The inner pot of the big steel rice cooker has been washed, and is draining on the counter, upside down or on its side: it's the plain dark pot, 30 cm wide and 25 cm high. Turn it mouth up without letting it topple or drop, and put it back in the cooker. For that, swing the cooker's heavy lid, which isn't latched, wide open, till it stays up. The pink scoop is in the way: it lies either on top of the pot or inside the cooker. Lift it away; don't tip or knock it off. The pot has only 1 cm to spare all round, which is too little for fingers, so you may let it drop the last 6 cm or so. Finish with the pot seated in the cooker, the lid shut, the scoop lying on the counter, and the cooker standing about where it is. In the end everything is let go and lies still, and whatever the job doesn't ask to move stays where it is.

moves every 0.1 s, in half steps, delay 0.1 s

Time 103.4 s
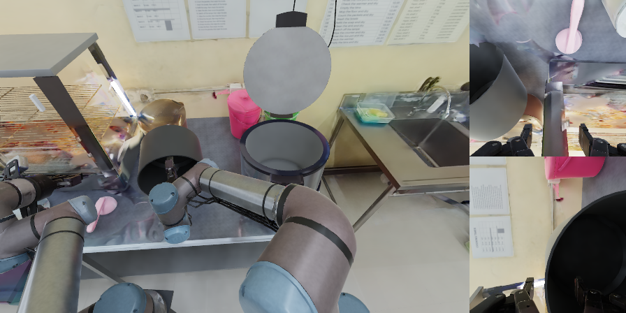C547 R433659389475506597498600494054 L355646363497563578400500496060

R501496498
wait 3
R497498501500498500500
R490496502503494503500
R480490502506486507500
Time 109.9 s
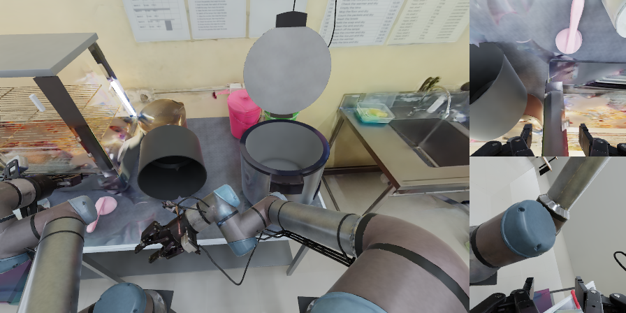C547 R426666302416539462452414519054 L355646363497563578400500496060

R496556564536506492500
R495578593553510488500
R498594626568512484500
R503606656580516480500
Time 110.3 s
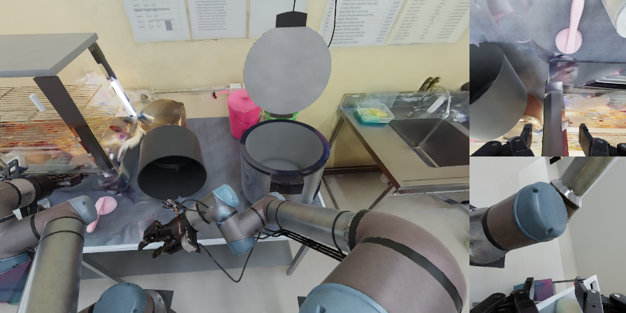C547 R426672308417546469449414508054 L355646363497563578400500496060

R510608685591518476500
R521606709601522472500
R534596730607526468500
R548582743609530464500
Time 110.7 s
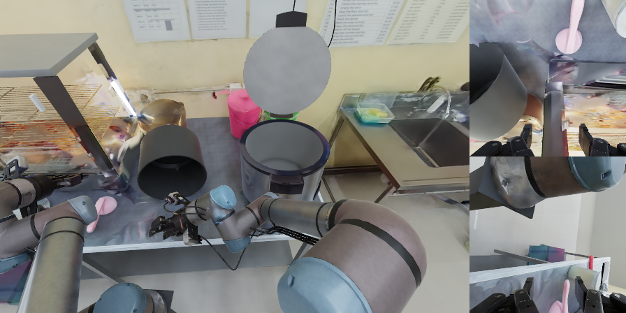C547 R427686329421561495441421482054 L355646363497563578400500496060

R564564750610534462500
R580542748607538459500
R596522737603542457500
R610504719599544458500
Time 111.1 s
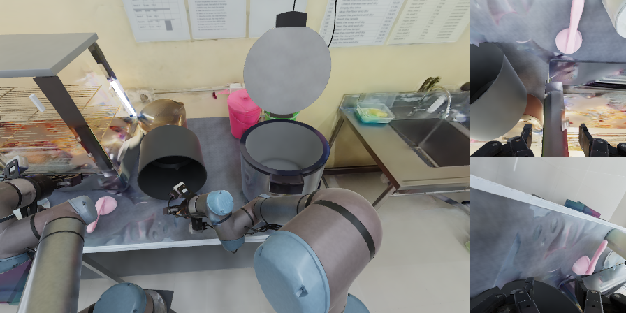C547 R433695358433566534426446460054 L355646363497563578400500496060

R620490697592546459500
R627478670582546461500
R626472642572546464500
R620468615562544468500
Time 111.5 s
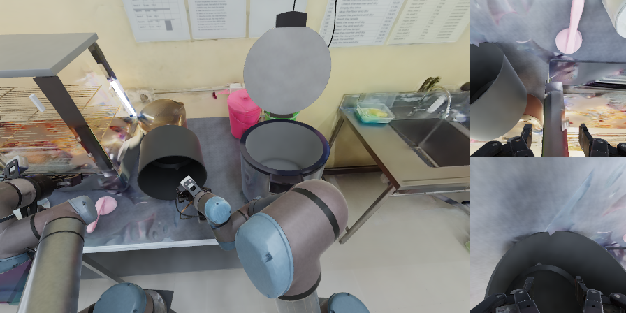C547 R445696380450557566413473458054 L355646363497563578400500496060

R610470589550540474500
R592474566540534478500
R569480543528524486500
R545486526517516490500
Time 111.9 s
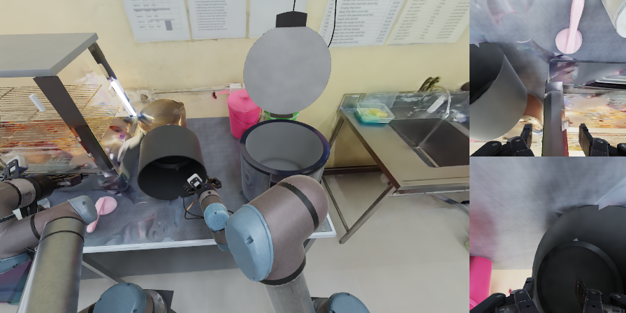C547 R459692394470543585405494470054 L355646363497563578400500496060

R526490516509510495500
R514494508505506498500
R507496505
R503498503
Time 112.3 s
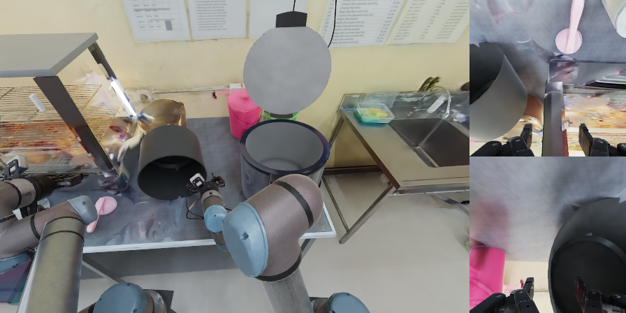C547 R464691397478538590403500476054 L355646363497563578400500496060

hold
hold
hold
hold
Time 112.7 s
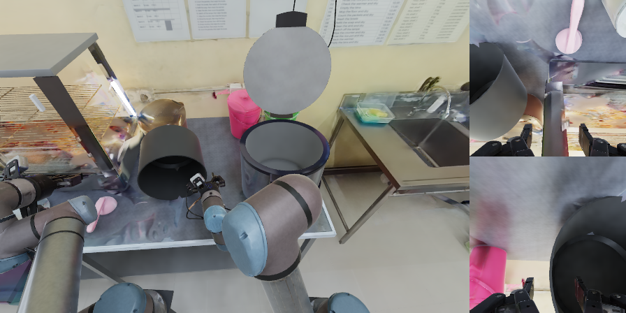C547 R465691397479537590403500477054 L355646363497563578400500496060

hold
L504508506
L517534521495498496500
L535570539488496493500
L559614560481492489500
L586650574475488487500
L609676580472484490500
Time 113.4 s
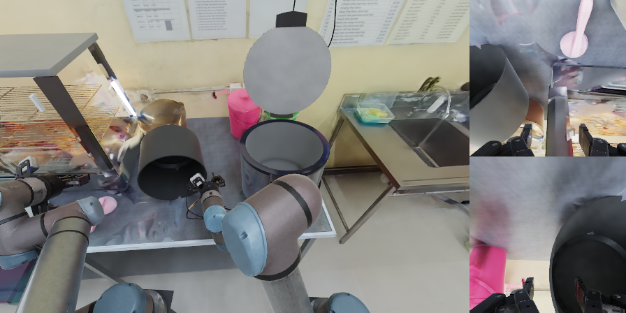C547 R464691397479537590403500477054 L359653367497566575400503494060

L629690575473480493500
L642690565475478498500
L644680551480478502500
L636658537486480507500
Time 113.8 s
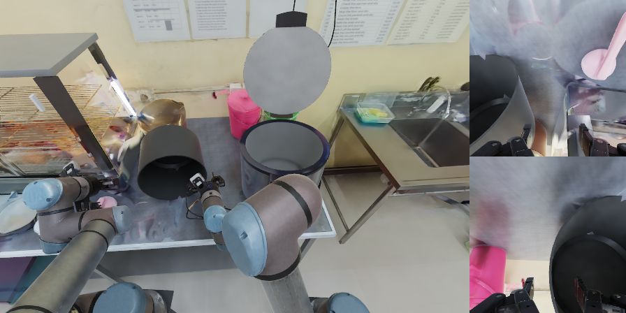C547 R464691397478537590403500477054 L373675377495575566401505486060

L623632523492484508500
L601602513498486510500
L576572506501490507500
L547544503502494505500
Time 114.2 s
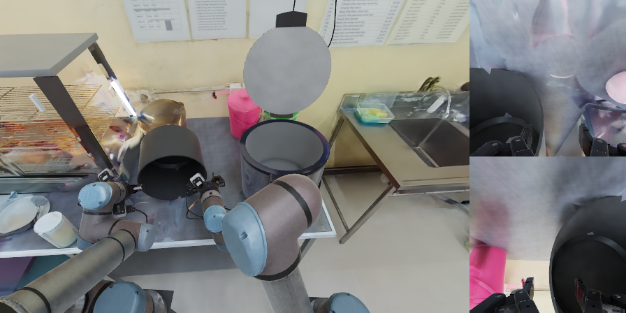C547 R464691397478537590403500477054 L388692380488577562402502479060

L528524501
L513512499
L506506501
L503504499
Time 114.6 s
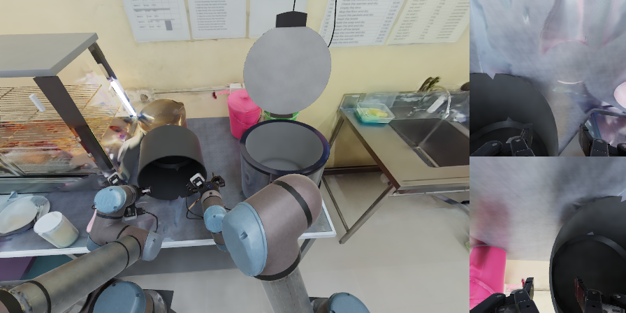C547 R464691397478537590403500477054 L393696381485577563403500477060

hold
hold
hold
hold
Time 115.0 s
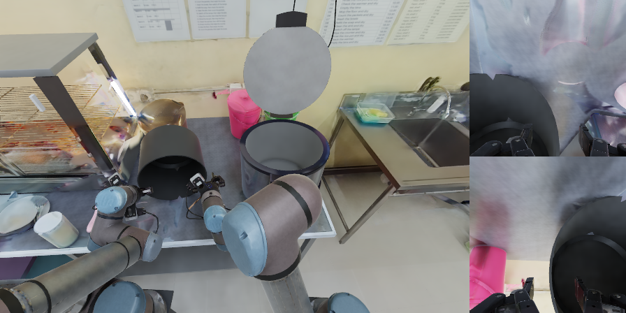C547 R464691397478537590403500477054 L393696381485576563403500477060

hold
R497506507 L499500508500500500495
R496514515 L496500515500500500495
R493520521 L492500523500500500495
R493524527 L493500527
R493524527 L493500527
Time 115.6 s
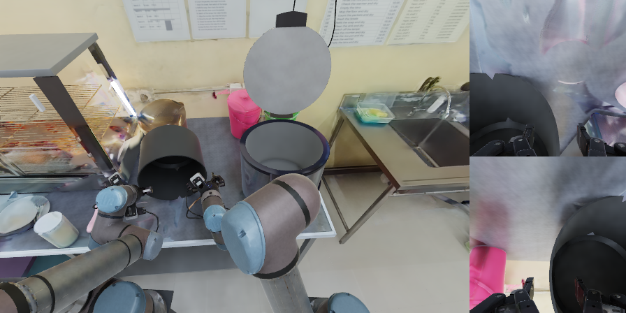C547 R464692398479537590403500477054 L393697382485577563403500477056

R493522525 L493500525
R492522523 L494500524
R495518517 L495498517
R495512517 L495498517
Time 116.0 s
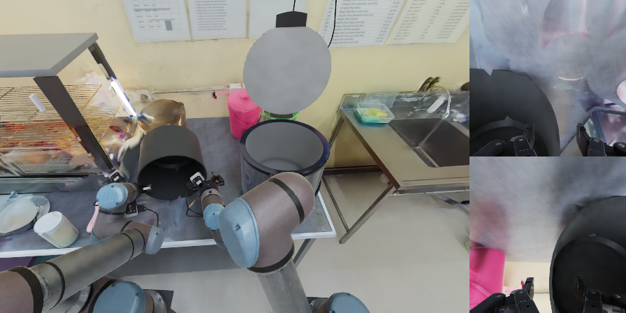C547 R463695401479537590403500477054 L392697385485577563403500477055

R495508517 L496498515
R494506519 L496498515
R494504519 L496498515
R495504517 L496498514
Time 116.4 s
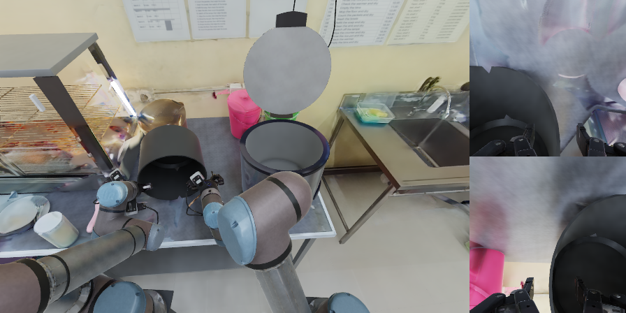C547 R463695403479537590403500477054 L391697386485577563403500477055

R496504515 L496498514
R496504515 L497498512
R496504514 L497498512
R496504514 L498498510
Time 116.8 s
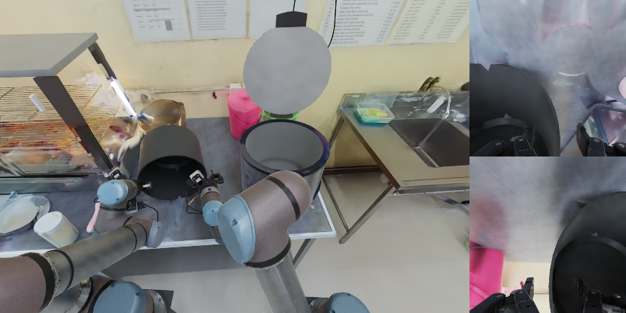C547 R462696405479537590403500477054 L391697388485577563403500477055

R497504512 L498500510
R497502512 L499500508
R496502509 L499498508
R496502509 L499498508
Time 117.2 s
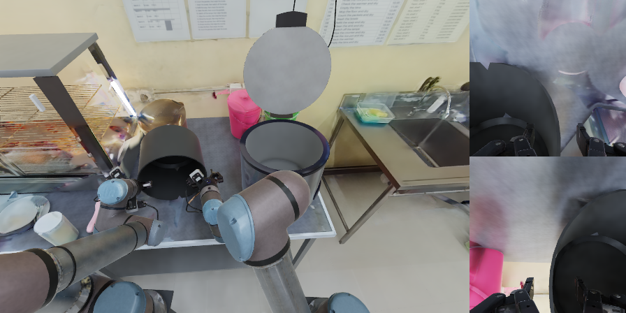C547 R462696406479537590403500477054 L391697389485577563403500477055

R496504509 L499498508
R496504509 L499498508
R498504510 L499498508
R498504510 L499498508
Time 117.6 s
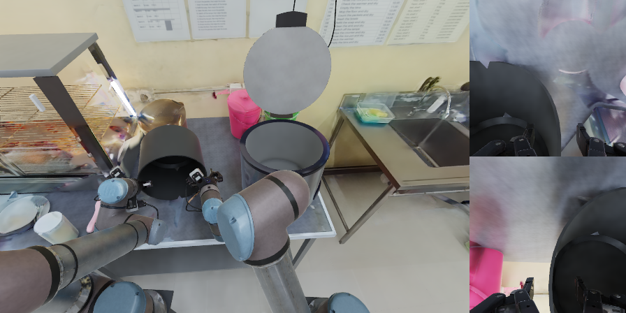C547 R462696407479537590403500477054 L390697390485577563403500477055

R498504510 L499498508
R498504510 L499498508
R497504507 L497498507
R498502506498498499460 L498498506500500500460
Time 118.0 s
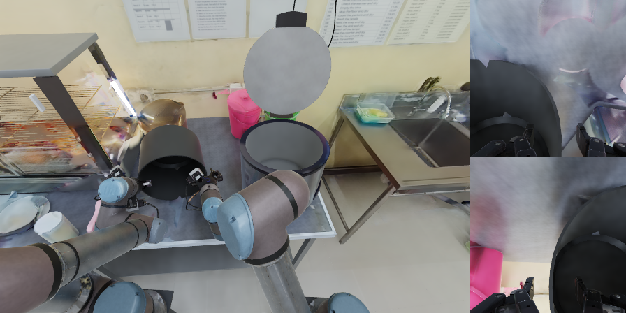C547 R462696408479537590403500477054 L390697390485577563403500477055

R498502504498498499460 L498498504500500500460
R499502502498498499460 L499498502500500500460
hold
R499500502500500500460 L499500502500500500460
